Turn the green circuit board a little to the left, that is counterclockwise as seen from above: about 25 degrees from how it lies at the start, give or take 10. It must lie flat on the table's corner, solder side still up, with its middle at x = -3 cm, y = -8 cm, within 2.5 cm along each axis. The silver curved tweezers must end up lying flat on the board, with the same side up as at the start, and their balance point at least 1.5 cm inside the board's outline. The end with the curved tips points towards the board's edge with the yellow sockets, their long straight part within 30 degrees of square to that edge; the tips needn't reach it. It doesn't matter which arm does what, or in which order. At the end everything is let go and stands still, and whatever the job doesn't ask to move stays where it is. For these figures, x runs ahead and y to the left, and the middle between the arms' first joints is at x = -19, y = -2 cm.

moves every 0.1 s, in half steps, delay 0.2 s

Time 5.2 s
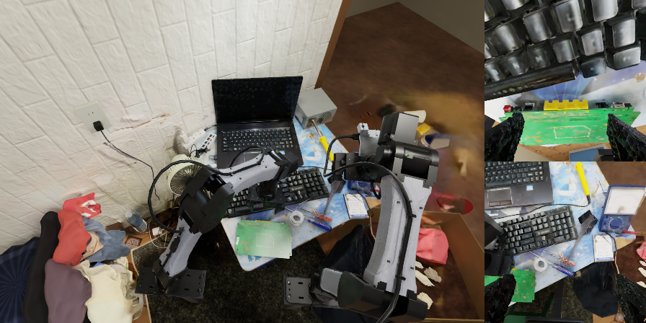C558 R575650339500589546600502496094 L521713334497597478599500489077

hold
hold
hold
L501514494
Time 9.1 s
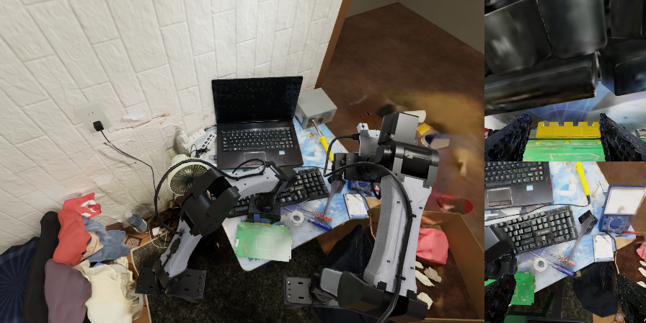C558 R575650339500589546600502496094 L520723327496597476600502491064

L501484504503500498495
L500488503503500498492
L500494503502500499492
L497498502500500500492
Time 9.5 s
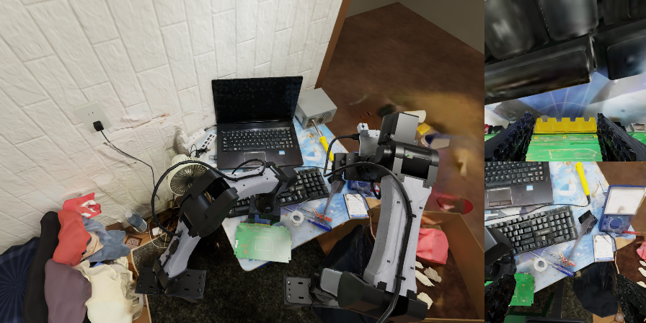C558 R575650339500589546600502496094 L520722327497597477600501490058

L498500501500500500492
L498500501500500500495
L498500501500500500506
hold
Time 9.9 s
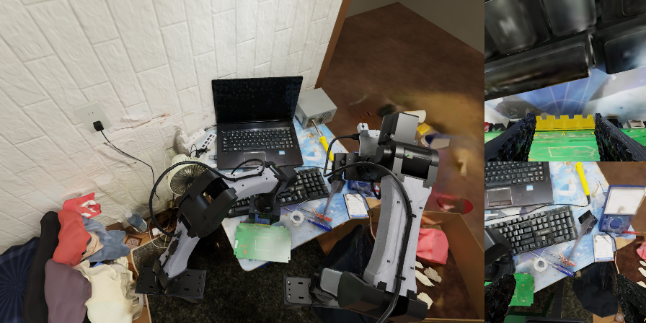C558 R575650339500589546600502496094 L520721327497597477600501490056

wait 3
L495500504500492500500
L491500505500484500500
L486500505500474500500
L485500509500464500500
L484500515500458500500
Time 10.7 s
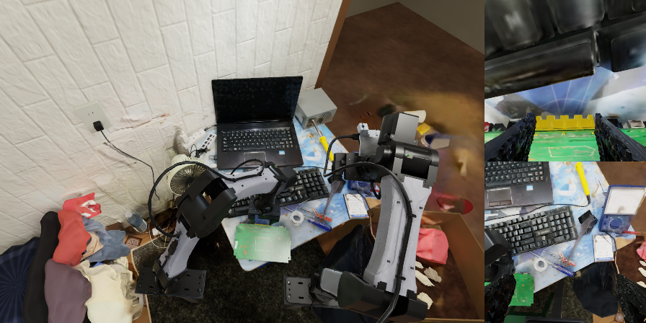C558 R575650339500589546600502496094 L520721326497597477600501493056

L487502515500456500500
L493502513502464499500
L493502513502464499500
L491502517503460498500
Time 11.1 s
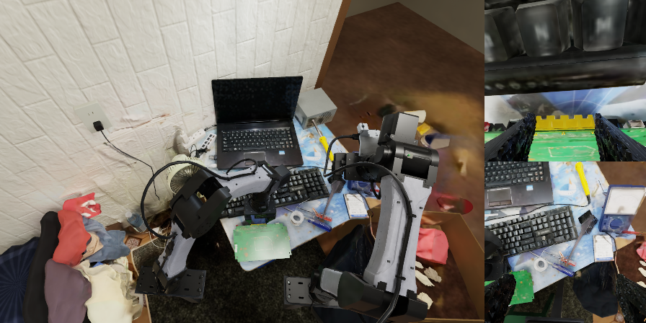C558 R575650339500589546600502496094 L516721326500597476600502509056

L493502520504466499500
L494500525506468498500
L496500531509468498500
L496500534510472497500
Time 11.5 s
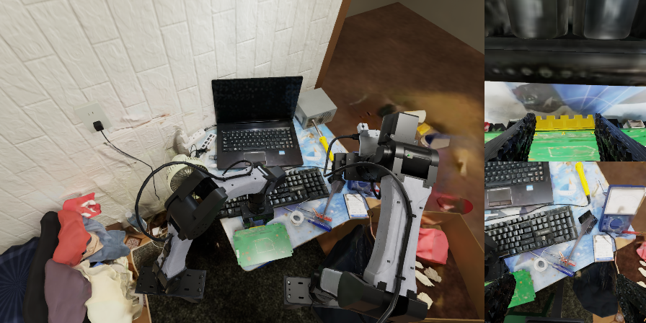C558 R575650339500589546600502496094 L515721324503596473598503522056

L498500537512476499500
L501500540512482499500
L502500542513484497500
L502500542514484499500
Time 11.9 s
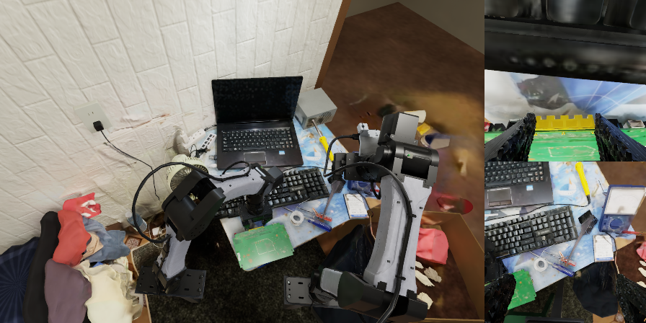C558 R575650339500589546600502496094 L514721323505596472596503528056

L502500542514484499500
L502500542514486499500
L502500542514486499500
L502500532510490497500
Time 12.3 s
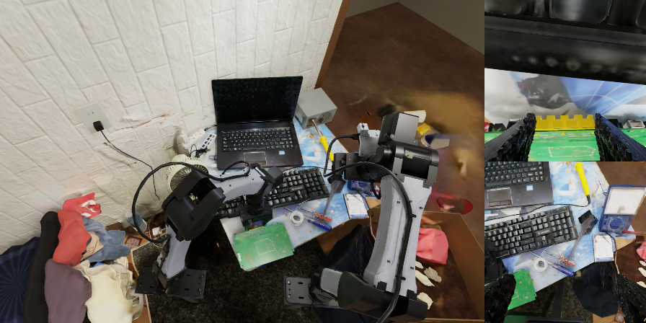C558 R575650339500589546600502496094 L514721323505596471596503529056

L501498522508490497500
L501498517508492497500
L503496513506492495500
L503494508505494494500
L504492505502496493500
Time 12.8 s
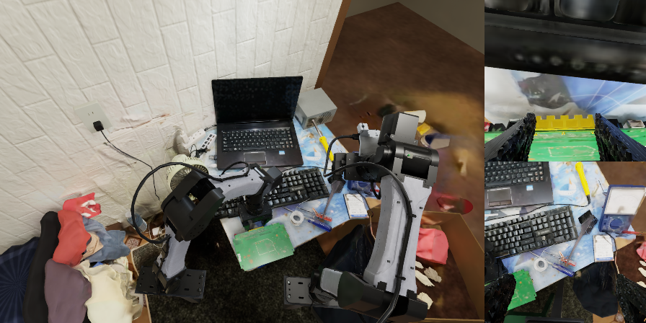C558 R575650339500589546600502496094 L514721323506596471595503530056

L504492505502496493500
L505488506502498493500
L503484508502498493500
L504488502
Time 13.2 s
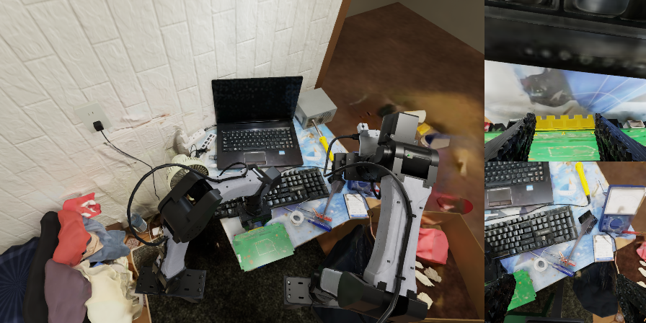C558 R575650339500589546600502496094 L513721323508596473595501532056

L505492496
L504496495
L504496495
L504496495
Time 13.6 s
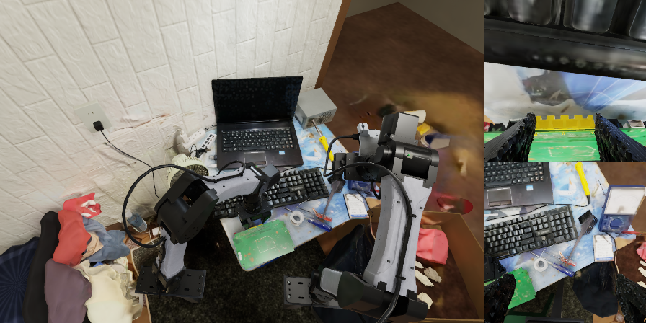C558 R575650339500589546600502495094 L513719324510596474594499533056

L504496495
L504496495
L504496495
L504498495
L504498495
L504498495
L504498495
L502498496
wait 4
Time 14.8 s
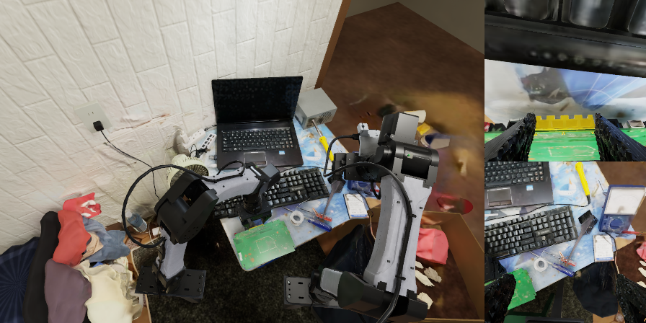C558 R575650339500589546600502496094 L514719324511596474594498533056

L499500508501500502500
L499502516501498502500
L500504523
L502506526502496503500
L500508530
L498512524501496504500
L495520519500498507500
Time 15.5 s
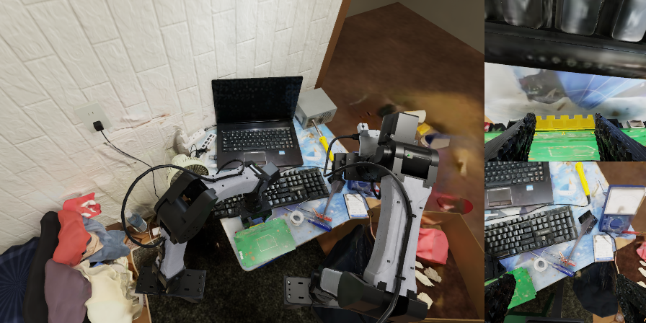C558 R575650339500589546600502496094 L514718325512596474594497533056

L493528518499498508500
L495530516499498508500
L495532516499498508500
L495530514499498508500
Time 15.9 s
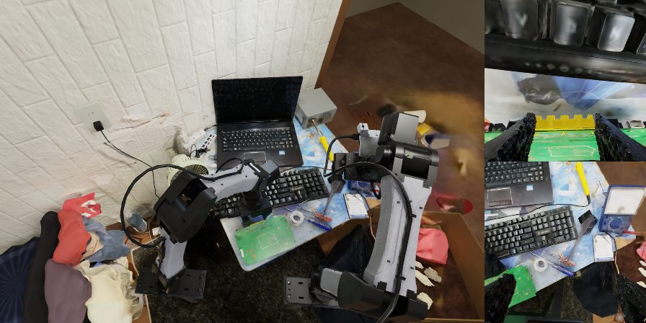C558 R575650339500589546600502496094 L515717327513596476594496534056

L497526515500500507500
L497526515500500507500
L497526515500500507500
L497526515500498507500
L497522512502498506500
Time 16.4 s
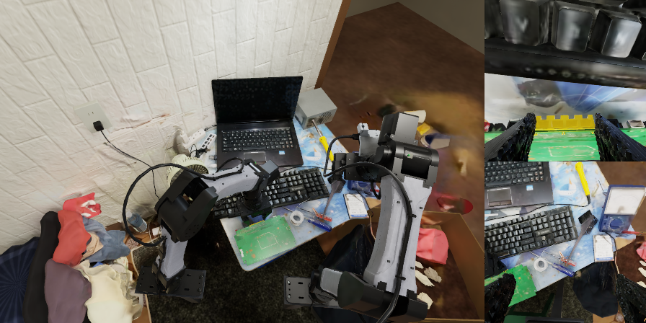C558 R575650339500589546600502496094 L514718327512596475594497535056

L497512510
L502504509
L502504509
L503502508
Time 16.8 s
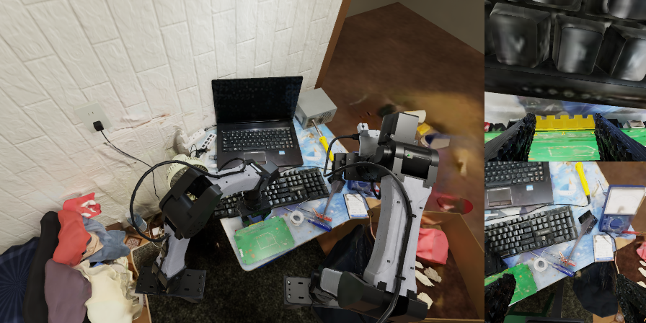C558 R575650339500589546600502496094 L514721327510596474594500535056

L502502506
L501502504
hold
hold
